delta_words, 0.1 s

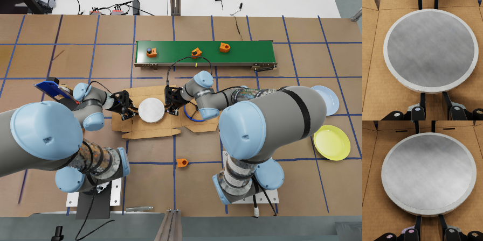R -66 959 380, -53 85 -5, -8 0 100, 24. L -231 960 364, 54 84 5, 9 1 -100, 25. Camera 987, 1 95 31, 100 -1 0

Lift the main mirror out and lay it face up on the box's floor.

R left 2 down 4 near 1 tipleft 1 close 1 L right 3 down 6 near 1 tipright 1 close 1
